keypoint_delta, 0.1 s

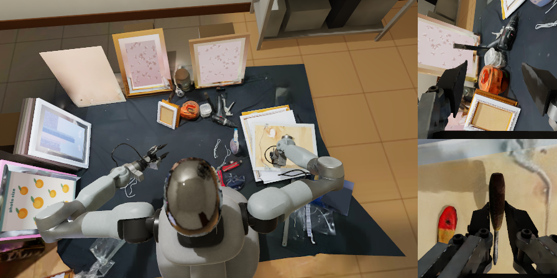R 402 1514 368, 0 100 0, -98 0 18, 15. L -260 1274 376, 69 37 62, 8 82 -57, 55. Camera 1605, -1 95 32, 100 2 0

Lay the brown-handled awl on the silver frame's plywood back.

R499513500485500502514500497 L500500500500504497500496503
